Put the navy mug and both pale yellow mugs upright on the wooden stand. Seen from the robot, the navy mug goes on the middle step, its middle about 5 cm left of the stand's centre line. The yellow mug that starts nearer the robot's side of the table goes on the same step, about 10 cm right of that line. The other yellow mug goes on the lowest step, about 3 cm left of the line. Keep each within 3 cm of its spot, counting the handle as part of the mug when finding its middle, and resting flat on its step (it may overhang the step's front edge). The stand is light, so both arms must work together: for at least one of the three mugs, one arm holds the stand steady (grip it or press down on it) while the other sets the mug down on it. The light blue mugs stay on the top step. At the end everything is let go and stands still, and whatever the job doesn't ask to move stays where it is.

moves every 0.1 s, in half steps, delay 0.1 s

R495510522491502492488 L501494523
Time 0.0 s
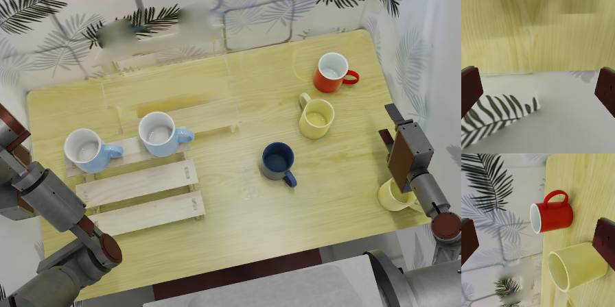C574 R594785352479537590509593464084e591764204 L388788305501600494520494402084e433762269

R486518544485506484488 L502486549
R485524562478508477484e436530597 L502476578e516450559
R483532572471510471487e438530620 L502470597e516436571
R490530557466512466484 L506464606502490502500
R496524538462514465487 L504462603499478506500
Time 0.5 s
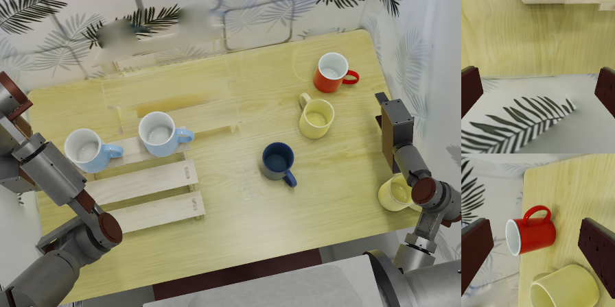C574 R593793365495559581523580444058e577769225 L389784322501600493522493403084e435753280

R507516495457518464485e439490585 L504462585499454514500
R516506463455520462489e479502567 L507466565498432520500
R529498422453520459500 L508472547500428520500e508468522
R538492391451524461500 L507476536502428521500e499482512
R538490381454522466500e503506515 L503478523504430521500
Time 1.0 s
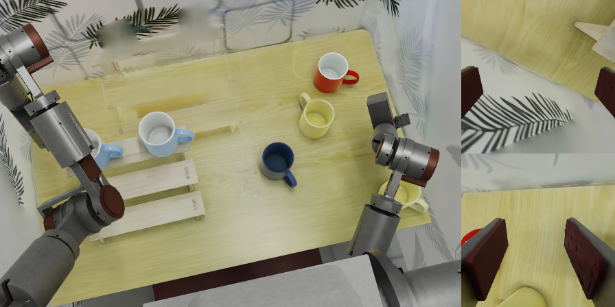C574 R597797358530580552531543415041e562768244 L390777340491599490566498425084e438740291

R541490378459520471500e512508501 L504478517508428520500
R534494391466518476500 L508480510511428517500e508494502
R531496404470516479500 L508484502511428515500e498504498
R518506434482508488500e539520488 L506488493512428513500
R508514463e563530483 L508488490514428511500
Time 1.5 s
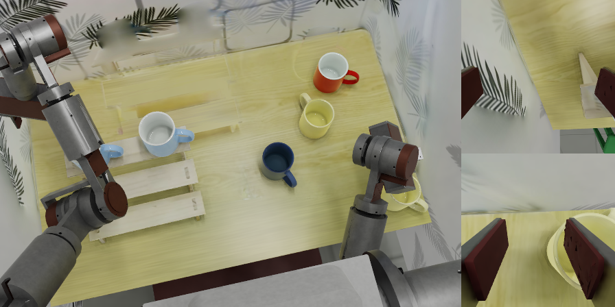C574 R608795326558581512518502402040e563768244 L391773343483598487598517496084e440737292

R505508485 L510490484515426507500e510506492
R501502496 L510492480516426503500e500514490
Re543520517 L508494473516428501500
R496498501e556526524 L510496472516428499500
R502496502 L511498468515426495500e510510490
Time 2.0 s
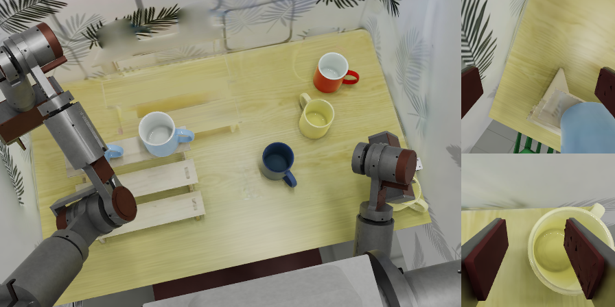C574 R608798321558581510518499402040e573773242 L392772338486598489579518559084e444738290

L511500466514426491500e501516488
Re552520525 L510504463513426488500
Re567526533 L512504464513426486500
R506500501 L513506468509430486500e508506493
L514510472505432485500e496514491
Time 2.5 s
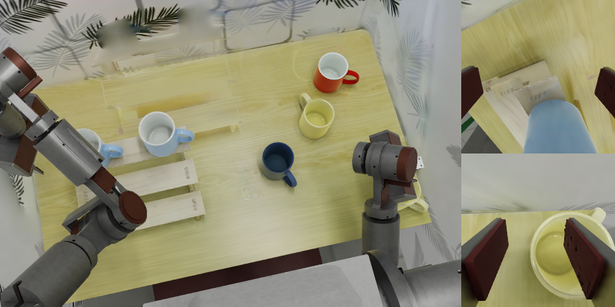C574 R609797322559580510518499402040e582777246 L394773327500600497518503598084e449740287

Re544514526 L510510484503450486500
Re549516529 L507510495502468490500
L506502501503484497500e495508497
L504498501e491510496
hold
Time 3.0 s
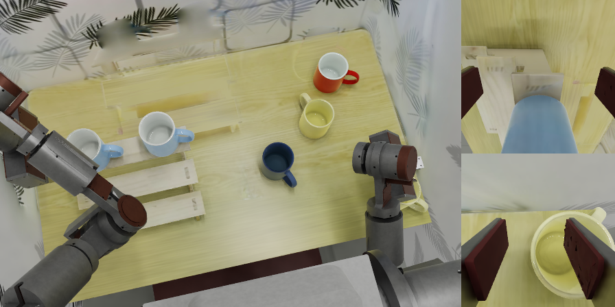C574 R609797322559580510518499402040e586778248 L397776323511599502477500597084e448742285

L499496504
L499496504
L502496502
hold
hold
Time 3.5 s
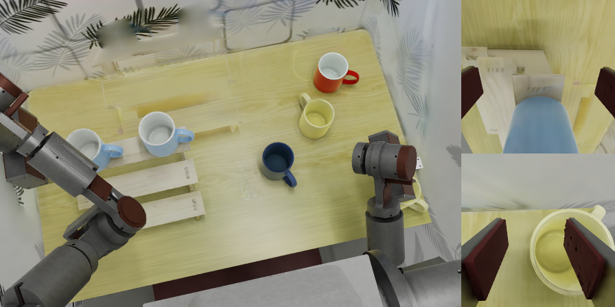C574 R609797322559580510518499402040e587778248 L397776322511599502477500597084e448743285

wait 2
R500516500 L508522502
R502534502 L516544503
R502538500 L522554505e500540463
R500538498e526504493 L525556505e497544458
R500536498500500500489e528506496 L520546500
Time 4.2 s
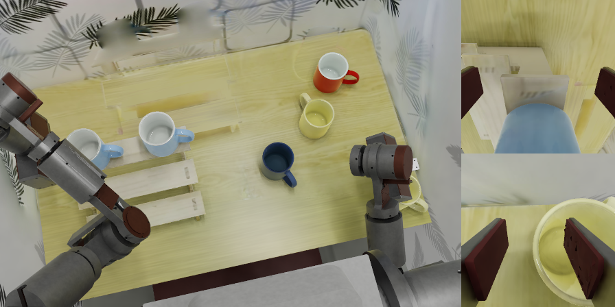C574 R608802322558581511518500402040e589778246 L400783324511599503476499597084e449747281

R502534500500500500489 L516532501
R502520500498500500466 L508516502498500500460e489518485
R500506498498500500469 L502504500500500500460e480518490
R500502500500500500489 L498502498500502500460
R500500500500500500489 L500500500500502500460
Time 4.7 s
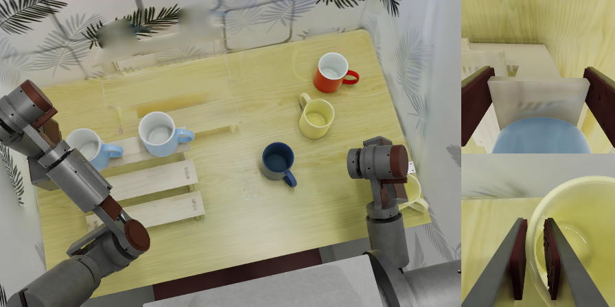C574 R609809322558581510518500402011e593779245 L403790324511599502477500597062e449752275

R500500500500500500489 L500500500500500500460
L500500500500500500460
hold
R496484501
R493468503
R467468511497500493490
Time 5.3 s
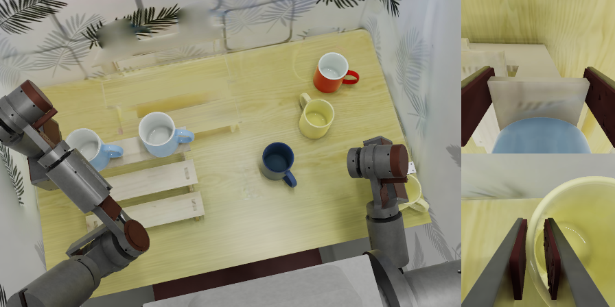C574 R609807322559580510518499402011e592779246 L403790324511599502477500597062e448752275

R440474520494500489490
R411470524490476488490e469496551
R392462526488452487490e479498542
R385458522486434487490
R382458518482424490490
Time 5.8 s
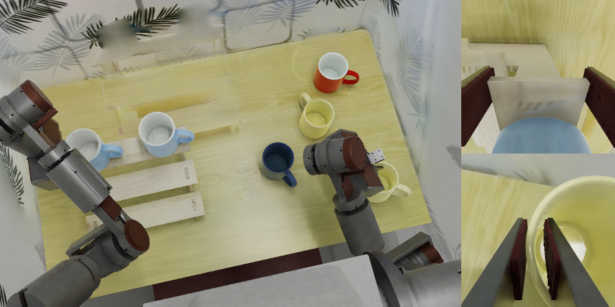C574 R587799327564575518541488410011e584778257 L403790324511599502477500597062e448752275

R383458510481422494490
R385458504480424498490e489496532
R386460498479424502490e489496541
R388458498479422504490
R390460491480422508490
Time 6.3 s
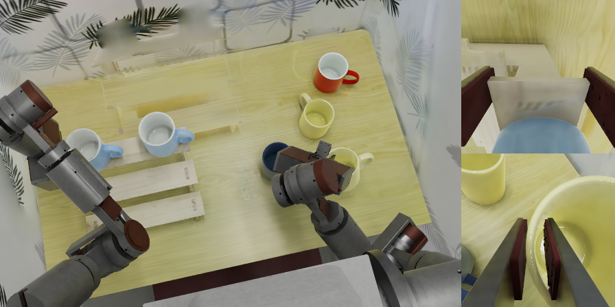C574 R556788329541580544590472466011e579777263 L403790324511599502477500597062e448752275

R390460487481422510490
R394460481481422512490
R394460477481422514490e478484546
R397462474484422515490e485484550
R402462473486422517490
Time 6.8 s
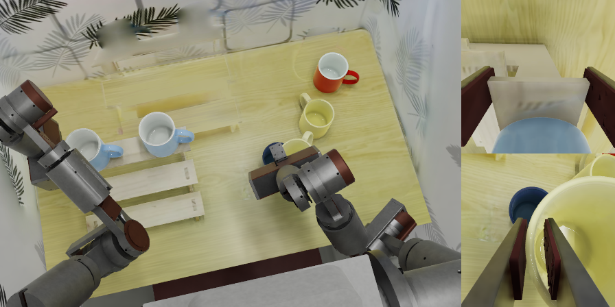C574 R526778324497591542589483542011e573773272 L403790324511599502477500597062e448752275

R404466469486422517490
R407468468488422518490
R411472465492422519490e502484556
R414474463493420521490e512484566
R420480464496418520490
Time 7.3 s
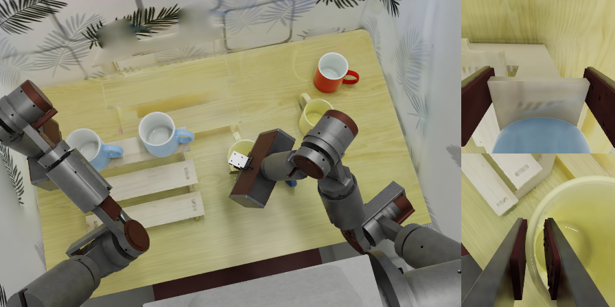C574 R502769315460590518543501590011e569769281 L403790324511599502477500597062e448752275

R425484468496422518490
R431494471499422516490
R434504474501422515490e507470571
R446524484502426511490e512468578
R458540497502428509490
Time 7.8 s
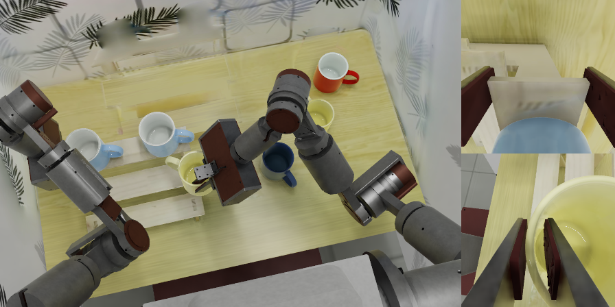C574 R480767306448582475460503591011e569763296 L403790324511599502477500597062e448752275

R476540509501460504490
R488538516500490500490
R494520509e514498513
R500504502e512498513
hold
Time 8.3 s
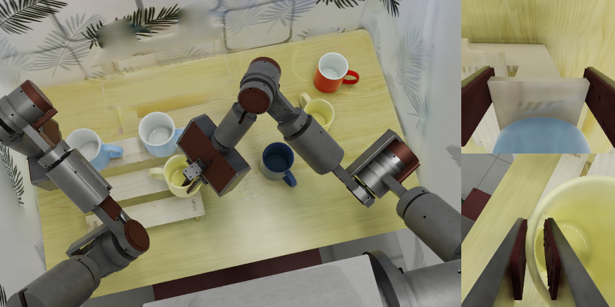C574 R476776307454581462438501578011e570759304 L403790324511599502477500597062e448752275

hold
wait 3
R496508509
R493516521
R494524517
R496528509
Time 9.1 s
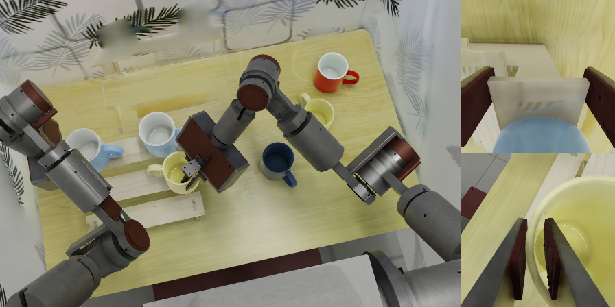C574 R475777310454580463437500578011e571759306 L403790324511599502477500597062e448752275

R499522504e518502512
R500516500e519500514
R502510500
R502504500
R500502500500500500518
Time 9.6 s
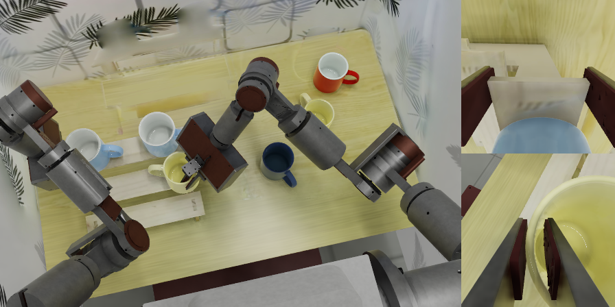C574 R474782311454580462437501578011e573759307 L403790324511599502477500597062e448752275

R500500502500500500518
R500500500500500500508
Re508498510
Re506496509
hold
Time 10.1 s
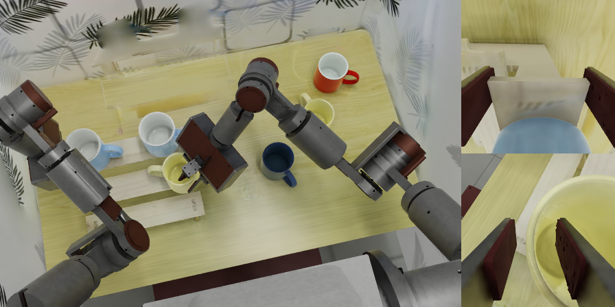C574 R474782311454580462437500578028e574759308 L403790324511599502477500597062e448752275

hold
hold
hold
R500474500 L498500500500500500514
R500450502
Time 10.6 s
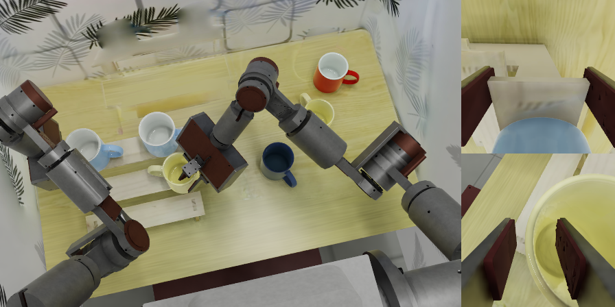C574 R474781311454580463437500578028e574758308 L403790324511599502477500597064e448753275

R500448502501514494500 L500500500500500500515
R500452500503528486500 L500500500500500500505
R504460499507548479504 L491480496e480502508
R509464498509564475500e476484505 L479458493e469496520
R514474501513568478500e479486502 L478454506500506500500
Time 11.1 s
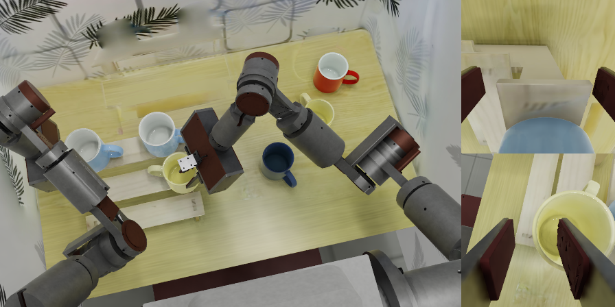C574 R475769311456587478464505593031e569754310 L402788323511599502478501597081e446752276

R521482507514572481500 L484456517502514502500
R530490511515574487505 L486444538501520504500
R537498516517574489505 L488432555501524504500
R547508520518572494500 L490422565503524503500
R553516528521572498500e508514491 L492420568503522503500e489426561
